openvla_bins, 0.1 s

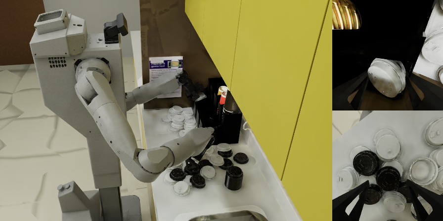R 132 266 1789, -32 69 65, 44 -50 74, 89. L 218 -84 2243, 56 60 57, -81 54 24, 80. Camera 1305, 0 -83 -56

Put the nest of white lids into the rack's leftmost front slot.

128 128 128 128 128 128 255 128 129 129 128 128 128 218
